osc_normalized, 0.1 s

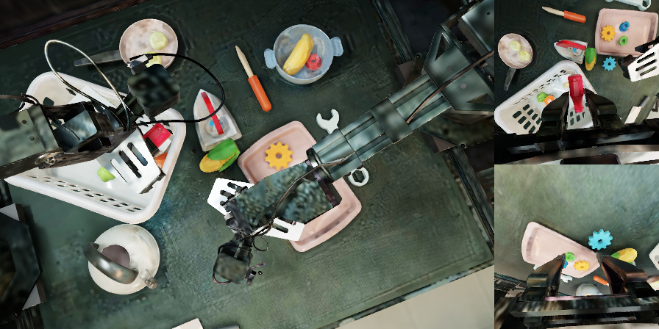R -66 -39 58, 8 -15 -99, 69 72 -6, 62. L 72 104 165, 11 -30 -95, -94 -34 -1, 28. Camera -107 6 701, 17 -6 -98, -35 -94 0

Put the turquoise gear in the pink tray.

[0.027, 0.039, -0.006, 0.002, -0.016, -0.056, -1.00, 0.040, 0.048, 0.000, 0.000, 0.001, 0.006, 0.62]
